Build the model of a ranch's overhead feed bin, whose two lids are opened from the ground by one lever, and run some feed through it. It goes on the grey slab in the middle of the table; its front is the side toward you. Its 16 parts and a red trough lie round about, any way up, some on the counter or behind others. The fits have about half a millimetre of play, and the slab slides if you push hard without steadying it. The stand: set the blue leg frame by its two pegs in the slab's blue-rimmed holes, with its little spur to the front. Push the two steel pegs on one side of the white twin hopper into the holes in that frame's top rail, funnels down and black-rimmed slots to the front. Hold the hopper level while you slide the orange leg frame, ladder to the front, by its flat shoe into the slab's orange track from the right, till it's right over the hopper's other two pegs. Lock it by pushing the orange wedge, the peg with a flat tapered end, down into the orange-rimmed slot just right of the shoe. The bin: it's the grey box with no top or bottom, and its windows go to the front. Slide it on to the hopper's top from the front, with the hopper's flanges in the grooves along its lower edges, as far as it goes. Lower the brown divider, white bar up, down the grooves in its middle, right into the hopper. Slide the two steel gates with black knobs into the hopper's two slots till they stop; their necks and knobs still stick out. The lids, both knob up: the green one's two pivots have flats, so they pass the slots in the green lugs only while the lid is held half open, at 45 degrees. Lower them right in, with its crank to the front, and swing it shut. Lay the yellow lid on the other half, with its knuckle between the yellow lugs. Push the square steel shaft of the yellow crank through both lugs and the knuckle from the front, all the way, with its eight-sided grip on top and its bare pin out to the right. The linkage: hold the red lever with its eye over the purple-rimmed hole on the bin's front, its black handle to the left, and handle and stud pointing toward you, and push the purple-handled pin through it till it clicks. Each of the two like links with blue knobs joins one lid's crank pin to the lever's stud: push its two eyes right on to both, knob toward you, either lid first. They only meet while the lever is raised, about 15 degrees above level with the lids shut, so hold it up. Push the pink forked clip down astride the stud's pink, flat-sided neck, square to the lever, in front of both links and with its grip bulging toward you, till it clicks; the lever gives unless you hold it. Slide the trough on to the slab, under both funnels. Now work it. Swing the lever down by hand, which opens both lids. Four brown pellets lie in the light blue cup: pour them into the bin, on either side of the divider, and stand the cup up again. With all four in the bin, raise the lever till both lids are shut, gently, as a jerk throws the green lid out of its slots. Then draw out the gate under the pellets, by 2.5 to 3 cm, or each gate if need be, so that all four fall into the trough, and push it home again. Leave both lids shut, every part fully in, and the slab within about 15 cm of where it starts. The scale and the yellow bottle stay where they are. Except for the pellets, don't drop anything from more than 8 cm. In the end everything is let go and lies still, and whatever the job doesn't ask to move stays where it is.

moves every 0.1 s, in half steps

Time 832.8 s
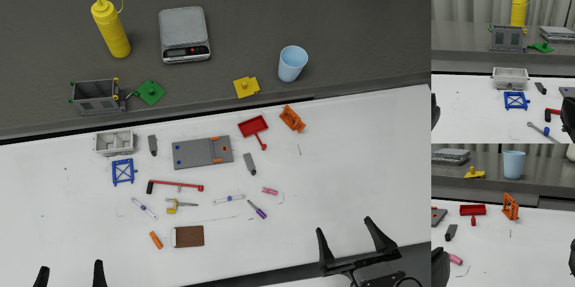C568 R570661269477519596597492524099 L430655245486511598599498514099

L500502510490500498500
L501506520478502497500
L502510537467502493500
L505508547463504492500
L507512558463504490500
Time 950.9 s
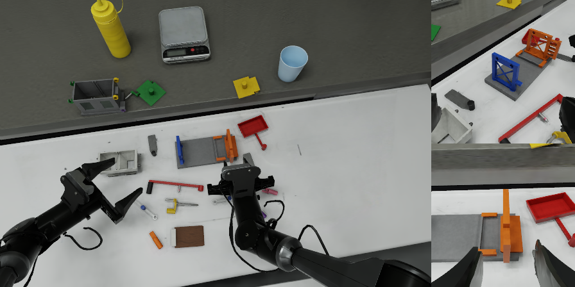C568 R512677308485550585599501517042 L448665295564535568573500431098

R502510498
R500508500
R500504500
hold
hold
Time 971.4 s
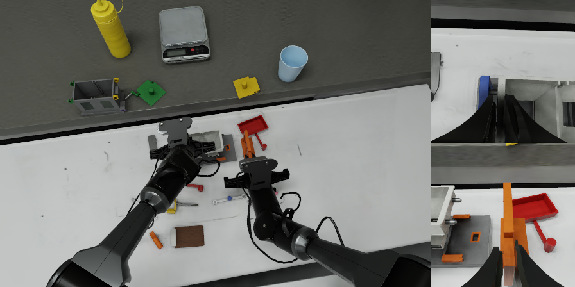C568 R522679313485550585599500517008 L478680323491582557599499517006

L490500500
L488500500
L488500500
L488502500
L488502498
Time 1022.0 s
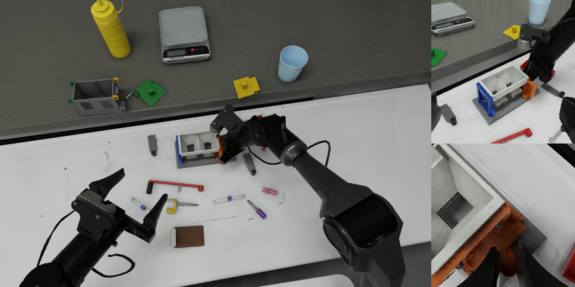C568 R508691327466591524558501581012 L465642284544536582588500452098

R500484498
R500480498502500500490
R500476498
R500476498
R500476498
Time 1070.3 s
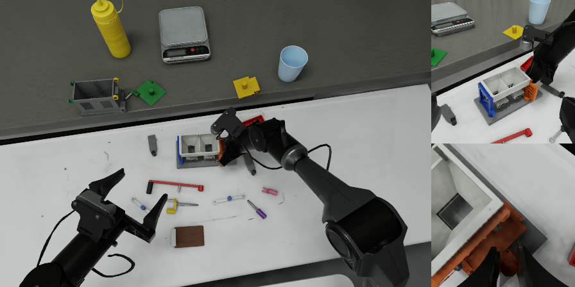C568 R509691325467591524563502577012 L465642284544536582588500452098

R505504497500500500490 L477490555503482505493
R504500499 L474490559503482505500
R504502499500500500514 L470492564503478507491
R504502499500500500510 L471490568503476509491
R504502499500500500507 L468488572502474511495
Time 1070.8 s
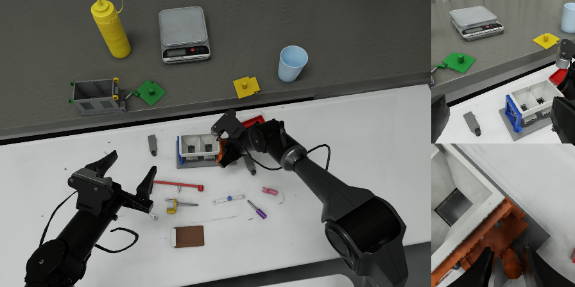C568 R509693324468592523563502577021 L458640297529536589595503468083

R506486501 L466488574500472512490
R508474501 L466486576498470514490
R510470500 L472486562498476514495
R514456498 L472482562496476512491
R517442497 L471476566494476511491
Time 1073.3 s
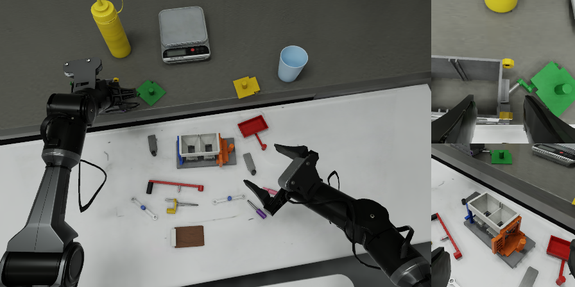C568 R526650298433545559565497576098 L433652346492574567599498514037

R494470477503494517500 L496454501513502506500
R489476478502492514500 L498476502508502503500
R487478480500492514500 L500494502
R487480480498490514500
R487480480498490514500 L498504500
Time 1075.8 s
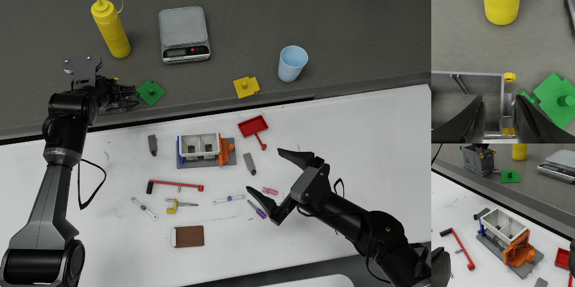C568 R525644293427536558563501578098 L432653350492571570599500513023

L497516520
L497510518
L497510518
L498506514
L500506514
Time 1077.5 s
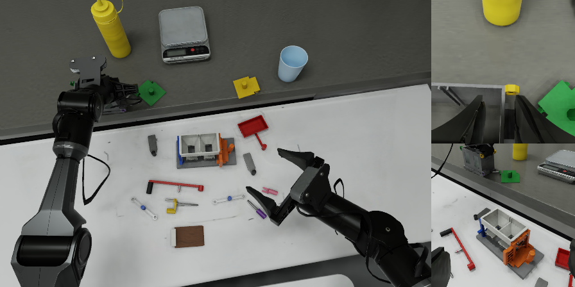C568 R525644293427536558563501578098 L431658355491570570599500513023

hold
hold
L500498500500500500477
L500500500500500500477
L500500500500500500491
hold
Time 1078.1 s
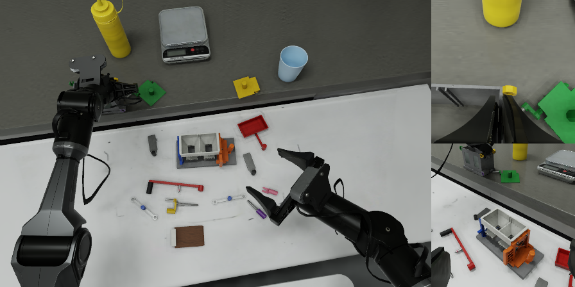C568 R525644293427536558563501578098 L431658355491570571599499513003

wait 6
R524504502496506497500 L498492498
R548510504491514494500 L496482497
R564512504487522492500 L495468495
R569514501483524491500 L493456493
R564514502483526491500 L516454476
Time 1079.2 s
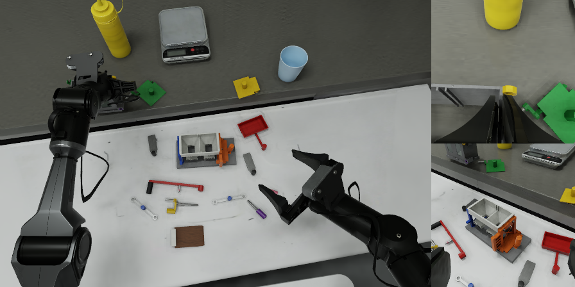C568 R534645293434543562570503572098 L430655354491571570599499513003

R562514506485528492500 L541458462
R547508508491522492500 L545466461
R545504511493522493500 L559462459
R546500515495524493500 L564462456504502501497
R546498515497526493500 L565464450
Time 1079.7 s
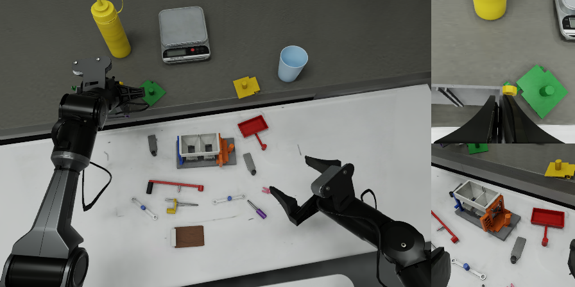C568 R540648292441551563576507565098 L438650346491572569599500513003

R548496518497526493500 L567464448
R549494520499526494500 L567466446
R549492522501526492500 L565470448
R549492522501526492500 L567478446502502500497
R551490524501528492500 L567484446
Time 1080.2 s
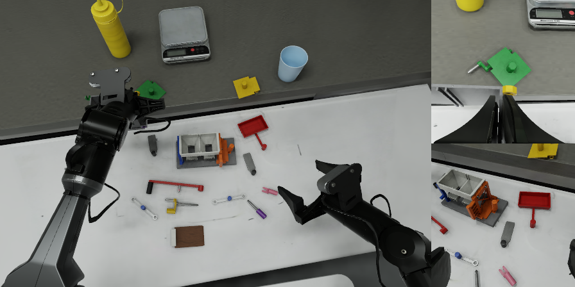C568 R545650291450558564582509556098 L452643335492571570599498512003

R549488524501526492500 L562492451
R550488526503528492500 L564506454
R552486527503528492500 L566518454
R550484528505528493500 L564524458
R552482529505528493500 L565532462
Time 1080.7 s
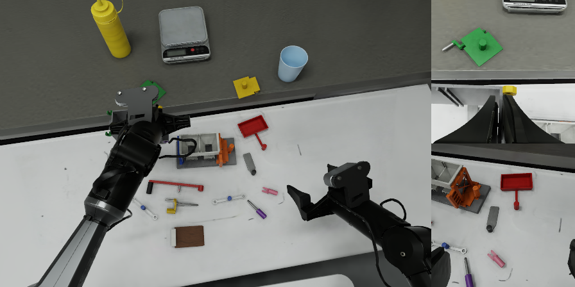C568 R552652291461568563589510544098 L467644325494571570599497512003

R554482531508530491500 L565536464
R556482531508530491500 L564540466
R560482532508530489500 L566542466
R562480532506530489500 L566542466499500506497
R563482534506530489500 L562544465499500506497
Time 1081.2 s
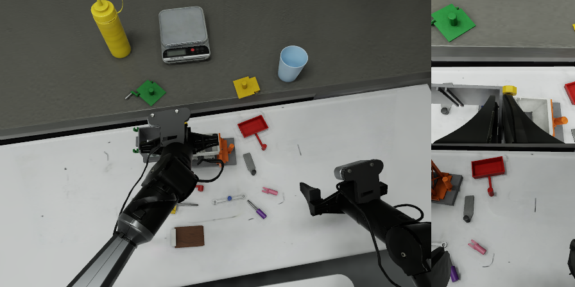C568 R561653291476575562596508528098 L482649317495570571599496512003

R567484535506530489500 L562548465499500508497
R571488536504530488500 L563552463498500510497
R569488535504528486500 L558554467498500512497
R551486535508520489500 L532544477498498512497
R552488533510518489500 L521540481498498514497
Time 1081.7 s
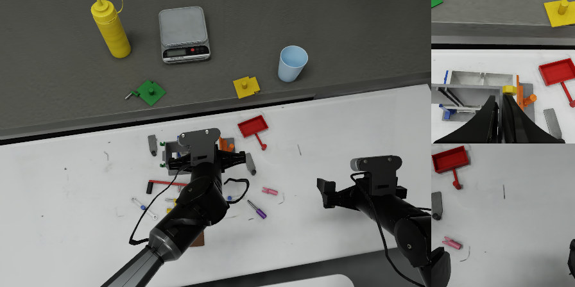C568 R571654291489581558599505511098 L496654311498570572599493510003

R553488533510516489500 L515538484498496514497
R555490533510516489500 L515538482497496516497
R547488534512512490500 L508536485497496516497
R535486534514506490500 L502532488497496516497
R525484532516502490500 L499530492497496516497
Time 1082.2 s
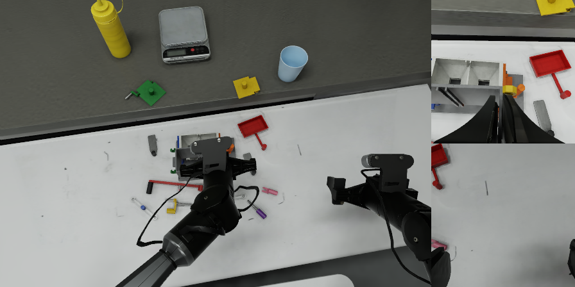C568 R577655292495583556600504503098 L502658308499570572599492509003

R521484532516502490500 L497528491497496516497
R517484531516500490500 L493524495499496516497
R517484533516500490500 L486522502499496516497
R517484533516500490500 L481524507499496516497
R515482531517502493500 L480526513499496516497
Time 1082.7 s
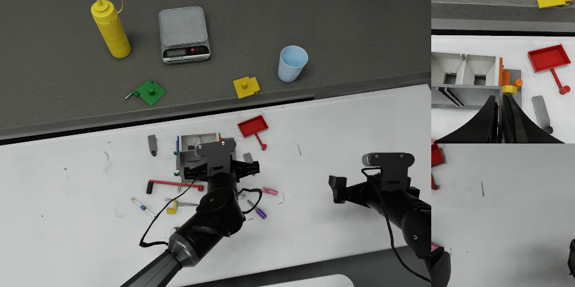C568 R578655293497583556600501504098 L504660308498571571599493509003

R510482526515502494500 L480522513499496516497
R505486519511500498500 L480516511502496514497
R500492510506500499500 L480510509502496514497
R499496506 L481510507502496514497
R498498502 L481510507502496514497
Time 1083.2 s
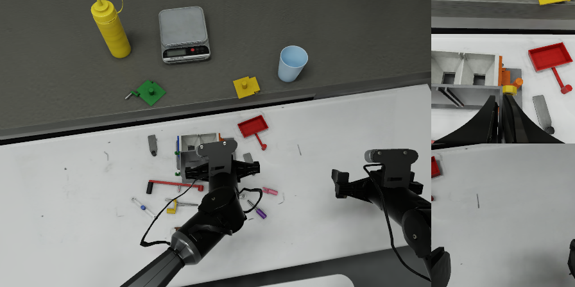C568 R579653296499579561600499503098 L504661308498571571599494509003

L479510507502496514497
L481508503500496512497
L486504502499496508497
L490504500
L494502499
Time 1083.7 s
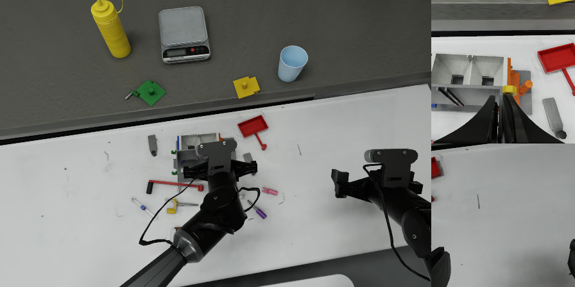C568 R579653296499579561600499504098 L502663309493570571599499511003

hold
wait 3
L502498500
L504496503
L506496503
L508496503500504500497
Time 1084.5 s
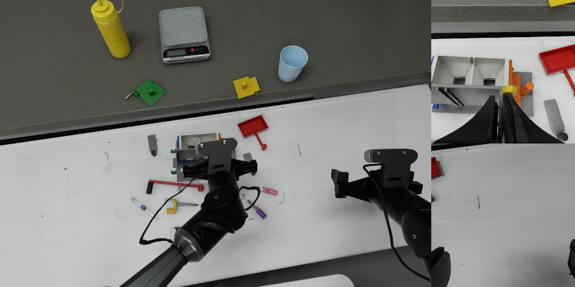C568 R579653296499579561600499504098 L502662309492570571599500511003

L507498505
L505498507
L505498509
L505498509
L507500507
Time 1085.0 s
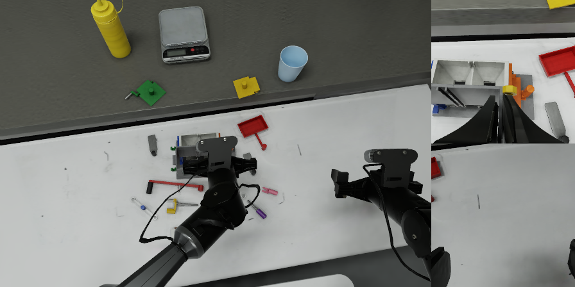C568 R579653296499579561600499504098 L501662311492570571600501510003

L508500503
L506500501
L506498499
L506498499
L506498499
L506498501
L506498501
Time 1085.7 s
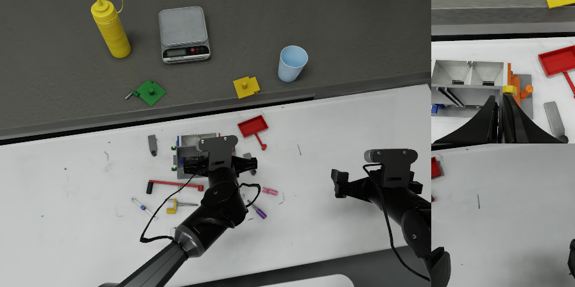C568 R579653296499579561600499504098 L502662311493570571600500510003

L504498501
hold
hold
hold
hold
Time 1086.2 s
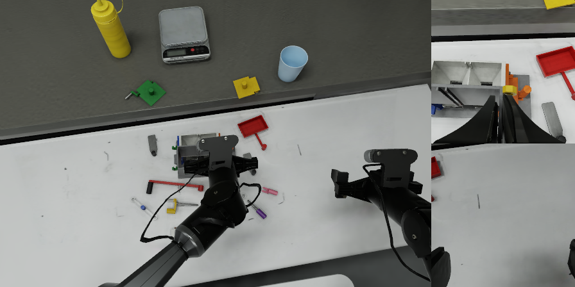C568 R579653296499579561600499504098 L502662311494570571600500509003

hold
hold
L502500500
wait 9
L500500502502500500497
L499500504
L499500504
L499500506
L499500506
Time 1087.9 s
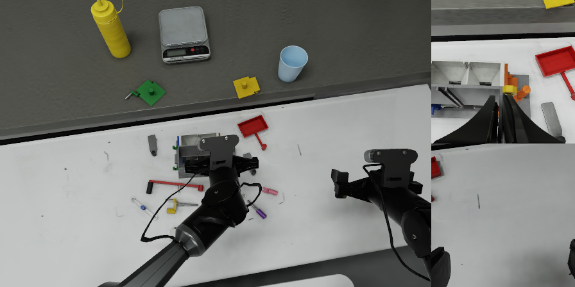C568 R579653296499579561600499504098 L503662311494570571600500509003

L501498508
L500498510
L498496512
L498496512
L498496510
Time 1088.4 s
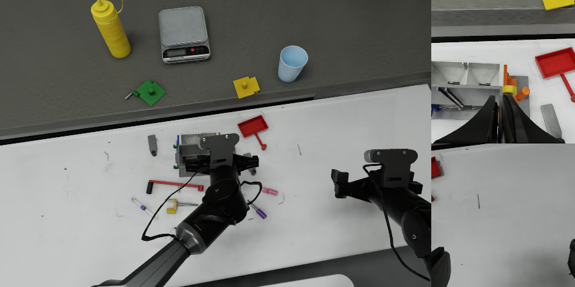C568 R579653296499579561600499504098 L503662312494570571600500509003

L497496508
L497498506
L497498506
L497498506
L499496506
L499498504
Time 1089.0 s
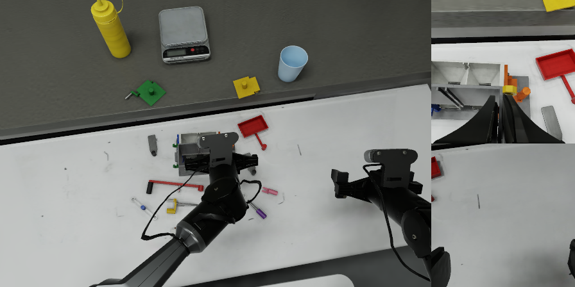C568 R579653296499579561600499504098 L502662313494570571600499510003

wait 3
L500498500
hold
L498498502
hold
hold
L498498502
hold
hold
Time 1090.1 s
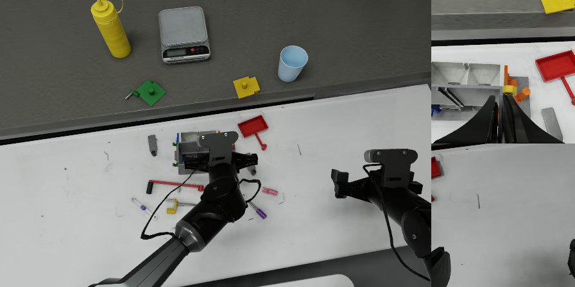C568 R579653296499579561600499504098 L502662314494570571600500509003

L497498504
L499498504
L499500506
L499502506
L501504504
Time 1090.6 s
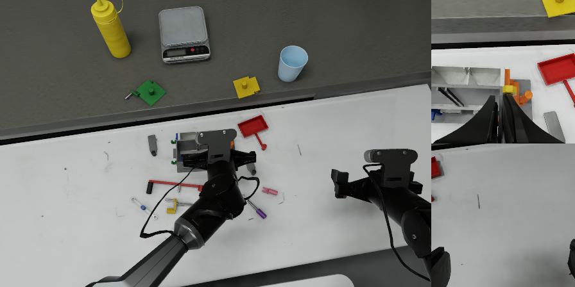C568 R579653296499579561600499504098 L501662315493569572600500509003

L504502503
L506500499
L507500497
L507502497
L507502497
L507502497
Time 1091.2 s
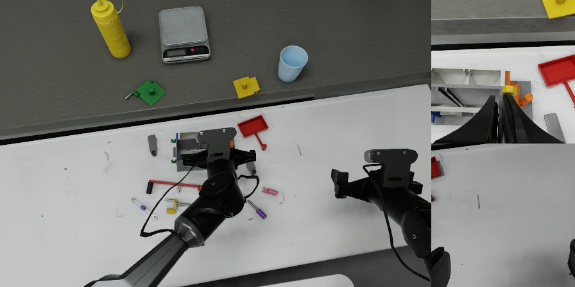C568 R579653296499579561600499504098 L501662316493569572600500509003

L505502497
L503500496
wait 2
L499500504
L498500510
L500500514
L497500516
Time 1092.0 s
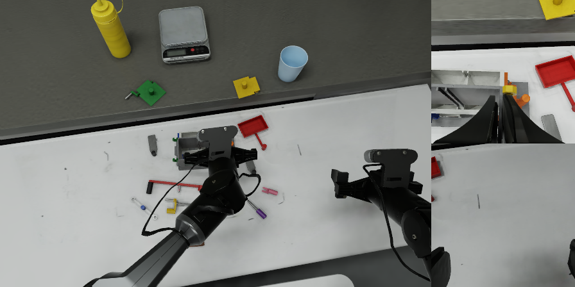C568 R579653296499579561600499504098 L502662317494570572600499509003

L495500517
L495500517
L497500518
L497500516
L497500516
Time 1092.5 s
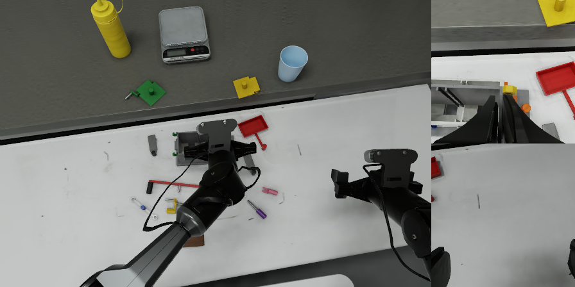C568 R579653296499579561600499504098 L502662321494570572600499509003

L497500516
L495498515
L495498515
L497498516
L497498516
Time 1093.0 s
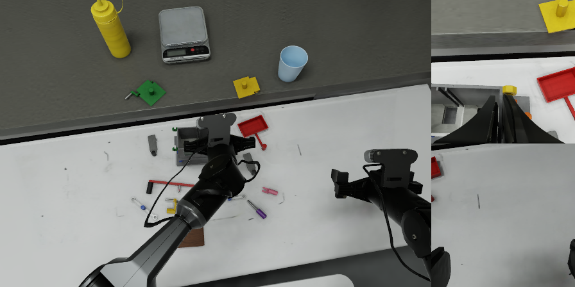C568 R579653296499579561600499504098 L501662324494570571600500509003

L497498516
L497498516
L497498518
L497498518
L498498514
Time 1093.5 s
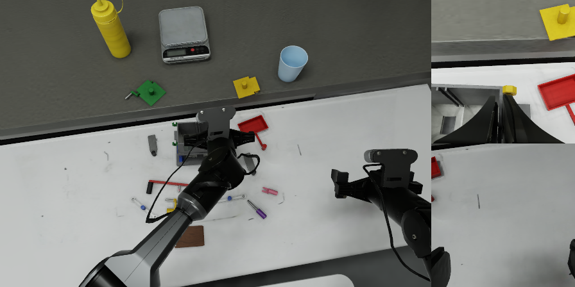C568 R579653296499579561600499504098 L501662327494570571600500509003

L499498508
L499498506
L499498506
L499498504
hold
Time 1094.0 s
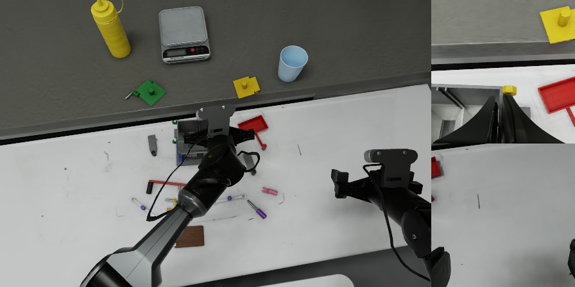C568 R579653296499579561600499504098 L501662329494570571600500509003

hold
hold
R473508494498492500500 L500498502502500498514
R446518485496486497500 L500498502502500498510
R446518483496486497500 L500498502502500498506
R444520483497482495500 L500490500
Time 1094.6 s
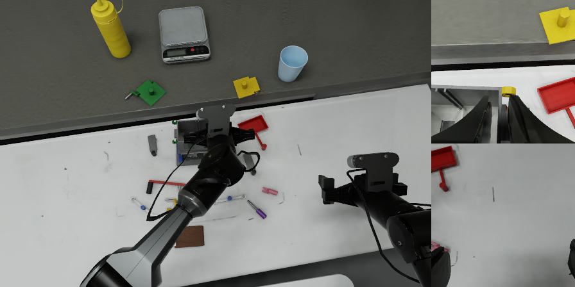C568 R571655293495581559599498511098 L501662329494570571600500509013

R438522482497478495500 L500484498
R434522481495476493500 L500480498
R430522479495474493496 L499464496
R429526478493470491500 L499452494
R442528483493476491500 L499456492
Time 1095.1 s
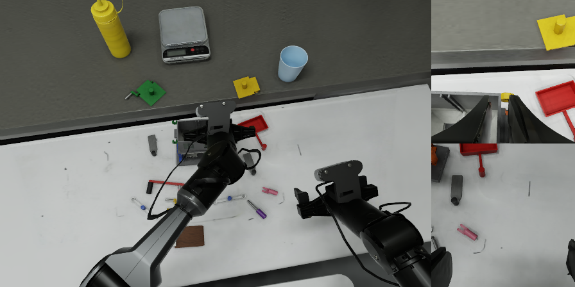C568 R557659288486582555595495531095 L501657329494569572600499509013

R444530483491474491500 L474464476493502503511
R442530483492472489500 L450474460489502506511
R450526486494474489500 L446484459489502506506
R452522486494474489500 L438494456487500508514
R453520488496472489500 L435504453485502508513
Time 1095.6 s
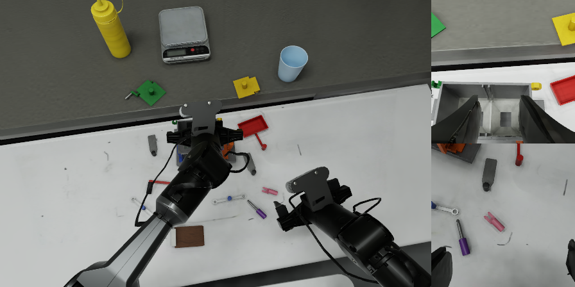C568 R547663284482585549589493545095 L493652324493572569600502508030

R449518488496470489500 L429508448483504507506
R447516489495470491494 L428510446483504505514
R445514487495470493494 L430510446485504506514
R445514487495472493500 L434512447485506504506
R461510492497480495500 L457514463489506502500
